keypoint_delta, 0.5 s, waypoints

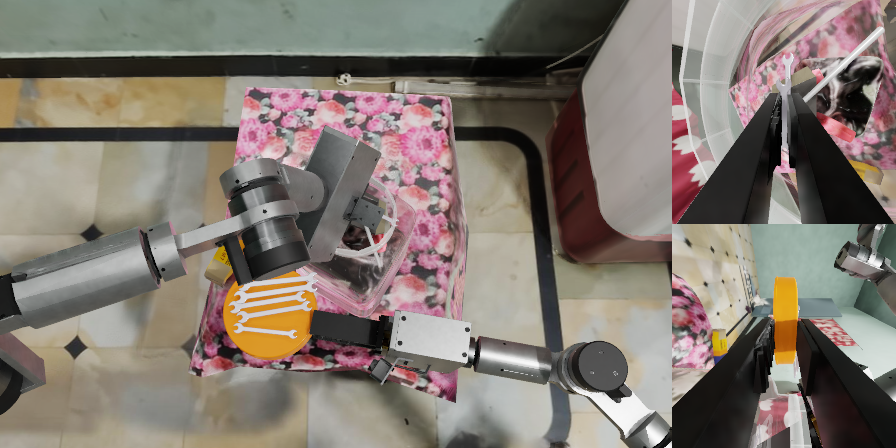R -34 700 101, -98 2 18, -2 -100 1, 19. L 15 722 263, 34 91 25, -44 39 -81, 5. Camera 917, -3 95 31, 100 3 0

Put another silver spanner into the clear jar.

R500500500500481500500520500 L502501500500500504497503496
